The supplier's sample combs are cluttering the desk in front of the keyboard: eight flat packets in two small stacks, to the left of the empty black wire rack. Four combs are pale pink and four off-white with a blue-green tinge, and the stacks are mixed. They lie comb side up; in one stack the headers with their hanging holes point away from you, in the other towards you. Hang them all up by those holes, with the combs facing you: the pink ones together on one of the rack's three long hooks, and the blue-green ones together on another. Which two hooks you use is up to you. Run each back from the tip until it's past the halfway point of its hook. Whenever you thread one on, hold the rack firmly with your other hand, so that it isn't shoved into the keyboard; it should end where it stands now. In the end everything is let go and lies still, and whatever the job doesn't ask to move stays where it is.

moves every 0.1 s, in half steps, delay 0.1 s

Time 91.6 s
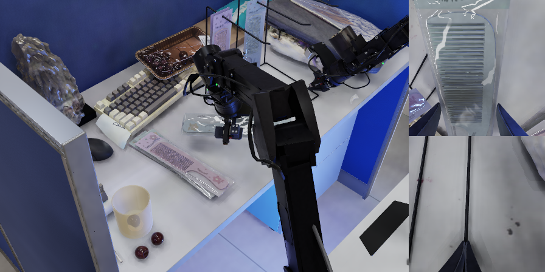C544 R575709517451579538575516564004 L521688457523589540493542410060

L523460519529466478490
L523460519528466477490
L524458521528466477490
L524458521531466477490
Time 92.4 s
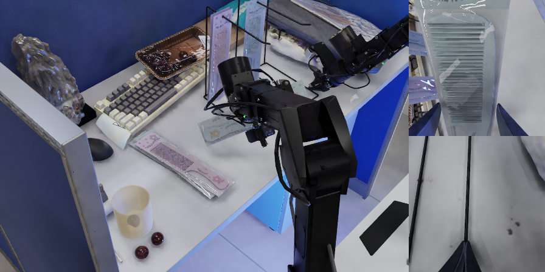C544 R575709517451579538575516564004 L532680458520568570542559431060

L520458519529464478490
L519458518529464478490
L517456519531464480490
L517454519531464480490
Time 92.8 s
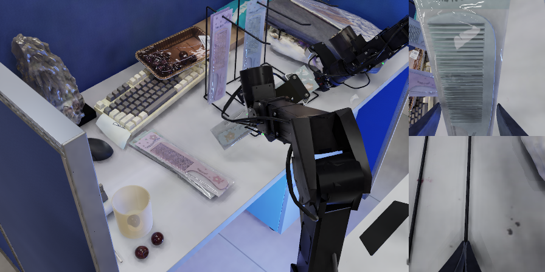C544 R575709517451579538575516564004 L537676458512556582562560450060

L517454519531464480490
L516456518531462477500
L517458517531462477500
L500500500500500500500
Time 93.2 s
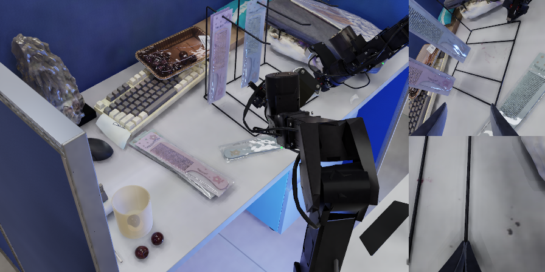C544 R575709517451579538575516564004 L542673459500544590578556472047

L500500500500500500500
hold
L504486507507496498500
L496480510508496500500
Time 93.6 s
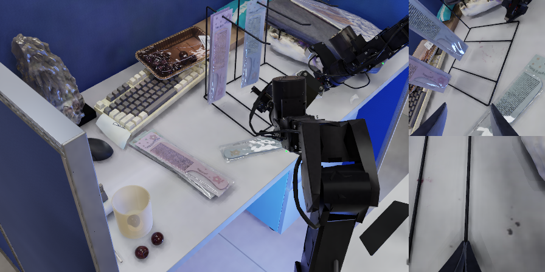C544 R575709517451579538575516564004 L543675458502547588578555469047

L493482510508498500500
L493482510508498500500
L495482509507498501500
L497486506
